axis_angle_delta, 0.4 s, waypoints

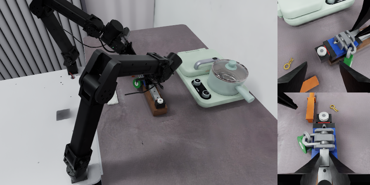R 369 12 100, 1 70 -71, 100 -1 0, 15. L 322 135 128, 67 -32 -66, -45 -90 -1, 58. Camera 136 -619 687, 19 68 -71, 96 -27 -1

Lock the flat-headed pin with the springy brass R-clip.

right position: 0.0 0.0 0.0; rotation: 0.32 -0.80 -0.50 0.1; gripper: 0.4
left position: 1.4 2.8 -1.0; rotation: -0.55 0.49 0.67 37.1; gripper: 4.3
